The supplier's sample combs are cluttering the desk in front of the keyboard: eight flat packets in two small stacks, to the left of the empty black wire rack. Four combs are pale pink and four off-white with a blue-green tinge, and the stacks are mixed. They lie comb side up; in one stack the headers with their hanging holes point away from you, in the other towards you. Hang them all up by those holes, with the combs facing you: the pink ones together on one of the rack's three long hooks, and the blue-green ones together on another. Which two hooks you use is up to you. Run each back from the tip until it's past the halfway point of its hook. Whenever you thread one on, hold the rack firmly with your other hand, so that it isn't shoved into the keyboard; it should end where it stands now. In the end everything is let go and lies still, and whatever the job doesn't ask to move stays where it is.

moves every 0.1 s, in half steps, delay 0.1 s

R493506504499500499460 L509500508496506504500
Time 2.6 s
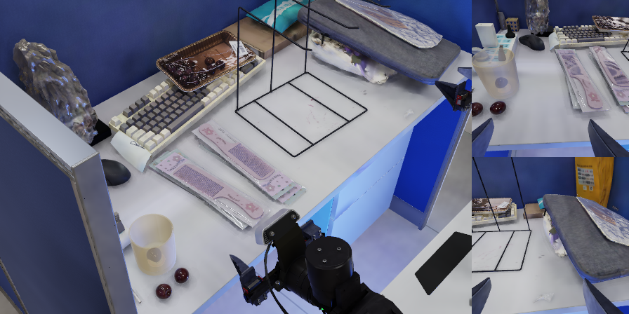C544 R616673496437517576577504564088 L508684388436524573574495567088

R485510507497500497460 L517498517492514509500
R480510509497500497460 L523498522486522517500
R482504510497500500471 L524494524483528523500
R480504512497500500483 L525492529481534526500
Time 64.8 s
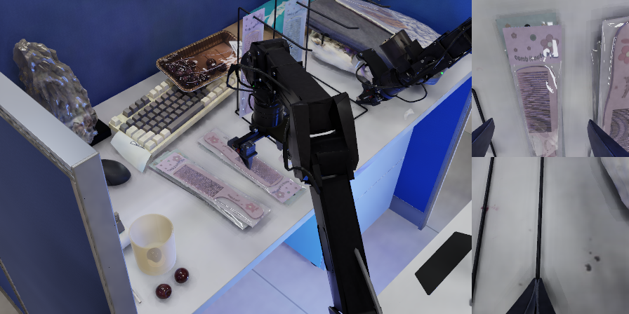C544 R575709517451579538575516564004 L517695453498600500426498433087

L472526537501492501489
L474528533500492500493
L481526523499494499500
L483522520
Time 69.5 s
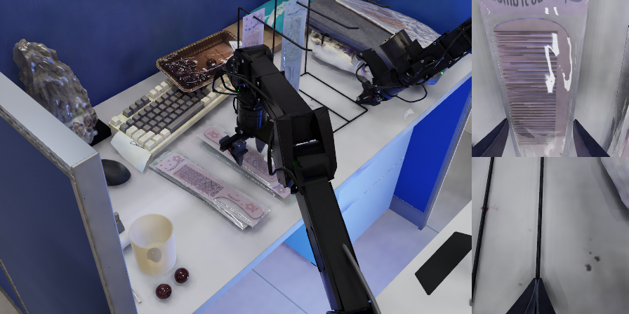C544 R575709517451579538575516564004 L511703462499600501431500427060

L511454497519470477490
L514456503524466476490
L516458507526466475490
L519460507526466475490
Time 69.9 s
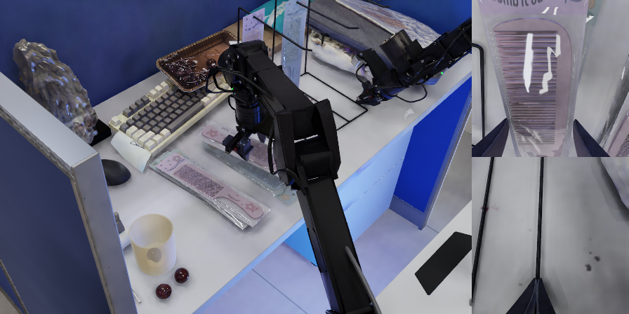C544 R575709517451579538575516564004 L513696461511598513448517416060

L519458510526466475490
L517460511525464474490
L519460510525466474490
L519460507525466474490
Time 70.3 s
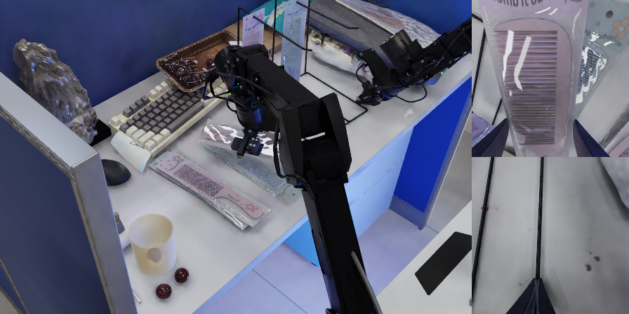C544 R575709517451579538575516564004 L516690461520593529471534411060

L519460507528466474490
L520460508528466474490
L519458510528466474490
L517458508528466474490
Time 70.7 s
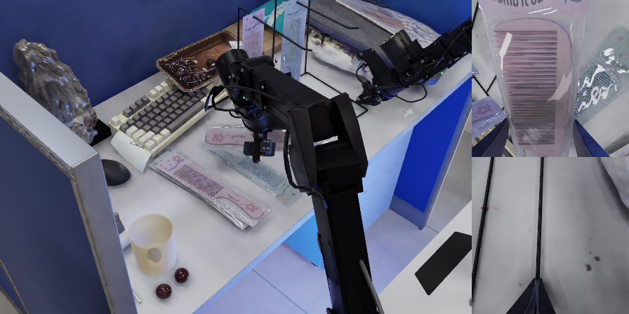C544 R575709517451579538575516564004 L519685460525585546495549413060

L517458505526466473490
L517460505528466474490
L516460504528466474490
L516460504528466474490
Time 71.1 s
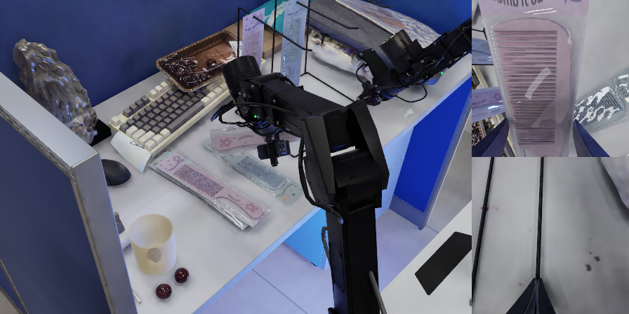C544 R575709517451579538575516564004 L522680458524574563522559422060

L516458504528466474490
L516460501528466474490
L513462498528466474490
L508464497529466475490
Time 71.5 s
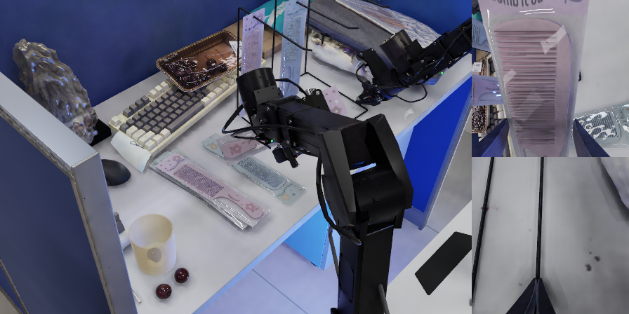C544 R575709517451579538575516564004 L525676456520561576546563438060

L508464497529466475490
L507464496529466475490
L506466494529466475490
L503468491528464477490
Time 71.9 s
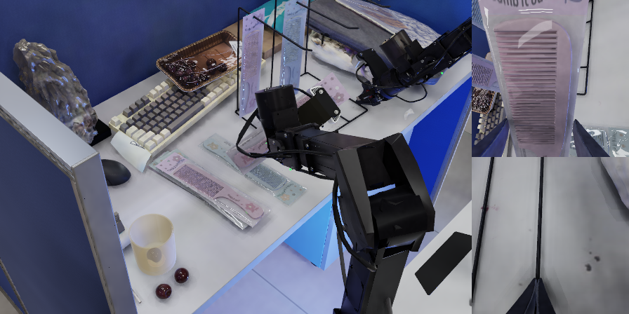C544 R575709517451579538575516564004 L527673453511548587567561458060

L503468491528464477490
L501468493531464477490
L501470493531464477490
L501470493529464475490
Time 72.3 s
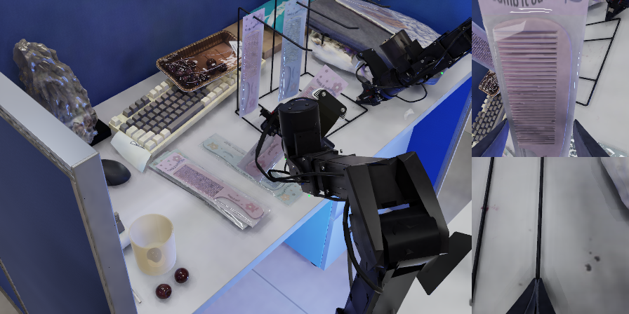C544 R575709517451579538575516564004 L529672450497536593582555482060

L500468494529464475490
L500470494529464475490
L500470494531464477490
L501470496531464477490
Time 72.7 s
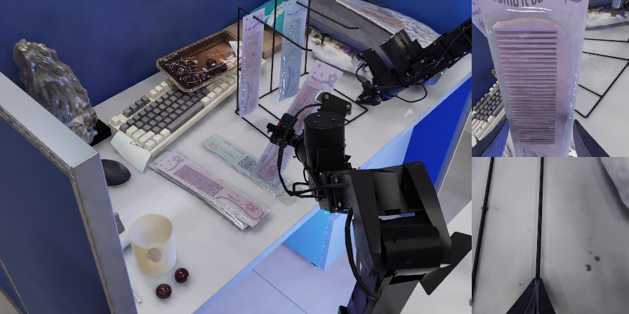C544 R575709517451579538575516564004 L531670449481525595590544507060

L501470499531464477490
L503474497529464475490
L503476497528464474490
L503476497528462474490
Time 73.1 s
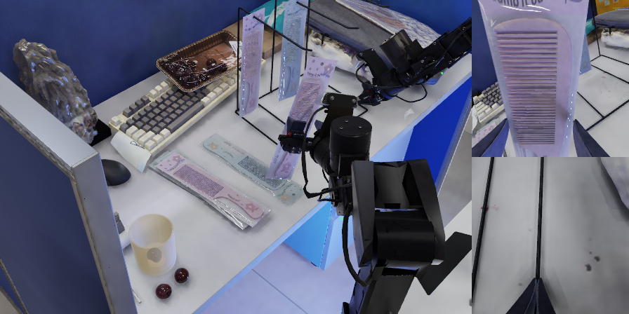C544 R575709517451579538575516564004 L533667448464515592591529531060

L501476499528462474490
L501472499531462474490
L501474499531464474490
L504476499526470478490
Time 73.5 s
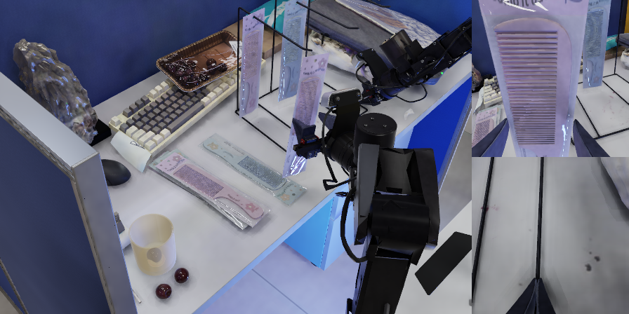C544 R575709517451579538575516564004 L535666448446509584584510553060

L504480499521474481490
L497484503514482488490
L490490507508490494490
L485494510504494499490
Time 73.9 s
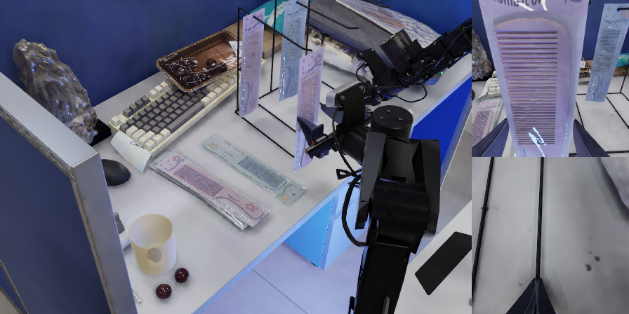C544 R575709517451579538575516564004 L536664449438507578578500562060

L490494507504496499490
L494494503
L497494500
L497494500
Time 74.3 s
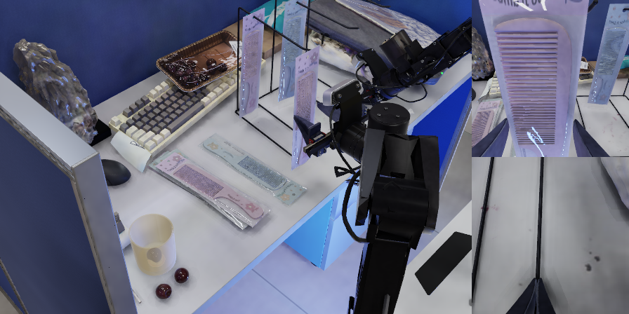C544 R575709517451579538575516564004 L535664449437507577577499564060

L497494500
L497494500
L497494500
L497496500
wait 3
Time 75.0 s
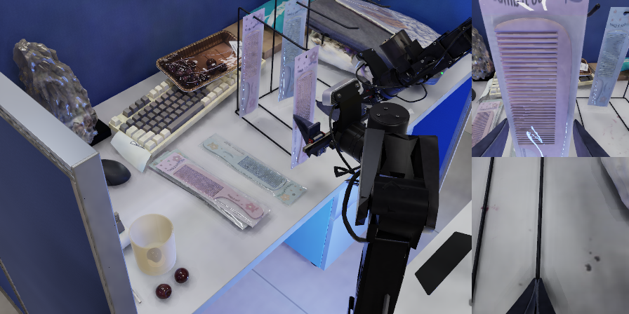C544 R575709517451579538575516564004 L534663449436507577577498564060

hold
L514506514499502501490
L529512528496506501490
L536518535496508501490
L535520536496508501490
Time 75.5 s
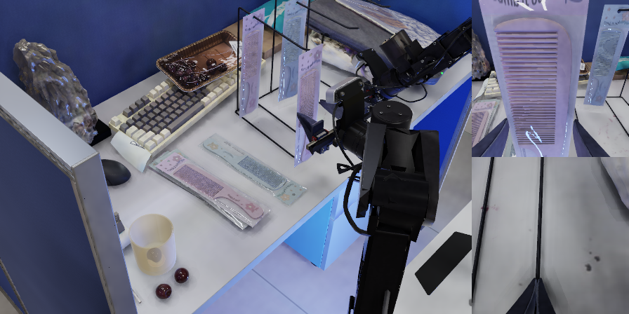C544 R575709517451579538575516564004 L538665454438507578578499562060

L522518532
L510512530497502500490
L498508526499498501490
L492510520
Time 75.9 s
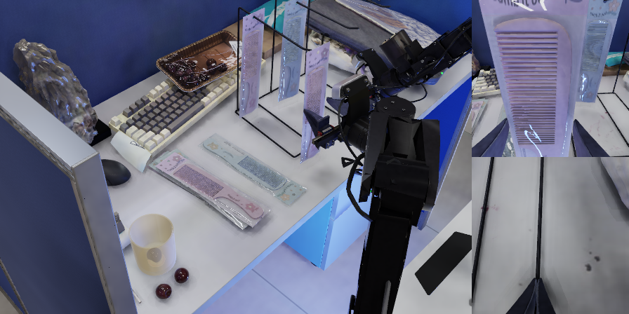C544 R575709517451579538575516564004 L540667459439508579579500562060

L493508510
L493504510499498501490
L493502513
L495504509
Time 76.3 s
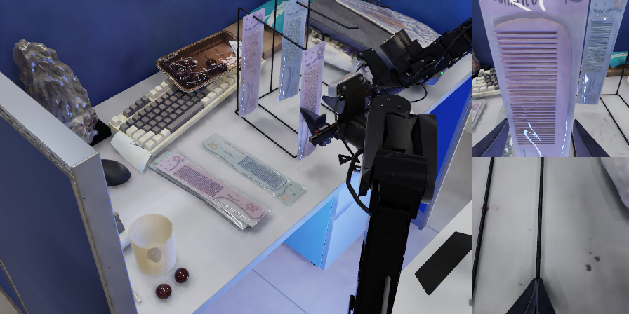C544 R575709517451579538575516564004 L538669462437508577578500563060

L496504507499498501490
L496504510
L493504510
L493502510500498500490
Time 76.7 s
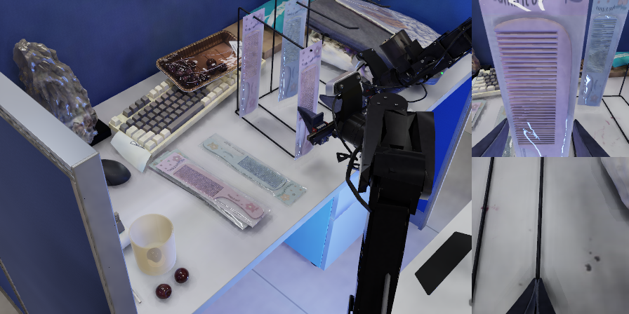C544 R575709517451579538575516564004 L537669463436508576577500564060

L499500507
L500500503
hold
hold
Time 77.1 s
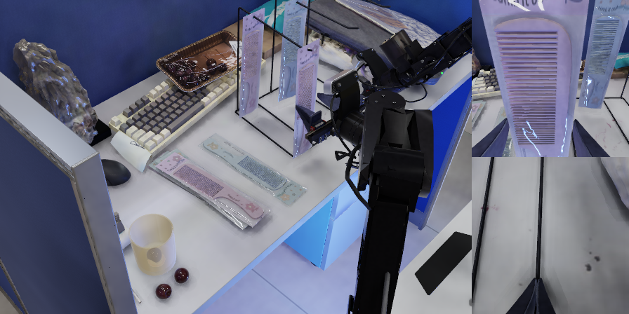C544 R575709517451579538575516564004 L537669464436508576576500565060

L486506517501500504490
L472512534504500507490
L467508543506504508490
L465498545506504508490
L461492552507504507490
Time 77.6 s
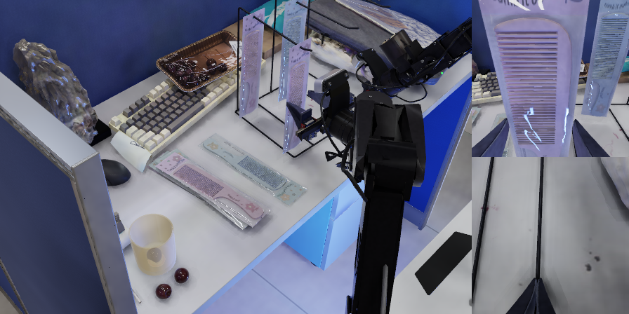C544 R575709517451579538575516564004 L530671471435503576576500565060

L457492556507504507490
L471494539503504506490
L472496537
L467494546
